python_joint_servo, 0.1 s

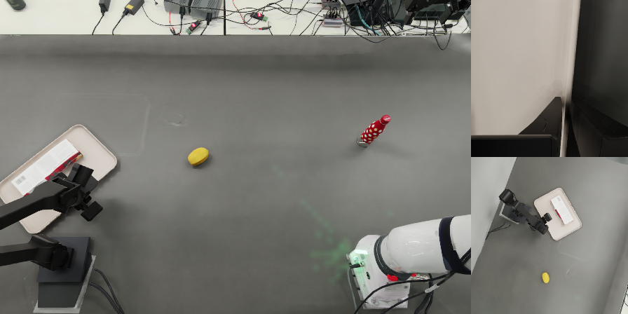R joints -22 77 28 -32 -23 20, 209 -10 26, 26 31 -91, -59 -70 -41, 5. Camera -71 -558 1032, 40 -1 -92, -1 -100 1
arm.servo_j([-0.375, 1.352, 0.484, -0.561, -0.400, 0.353])
arm.gripper.move(0.005)

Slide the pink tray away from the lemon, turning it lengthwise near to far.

arm.servo_j([-0.317, 1.364, 0.495, -0.588, -0.409, 0.285])
arm.gripper.move(0.000)
